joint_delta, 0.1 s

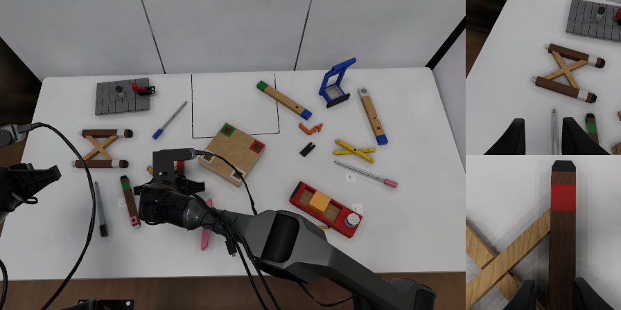R joints 67 148 -126 -34 63 79, 314 159 41, 50 0 -87, 2 -100 1, 23. L joints 16 48 -53 2 53 -2, 240 377 313, 67 20 -71, 29 -96 1, 22. Camera 1 4 861, 43 1 -90, -3 -100 -2

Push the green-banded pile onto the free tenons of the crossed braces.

R534493496479507394499 L500500500500500500501
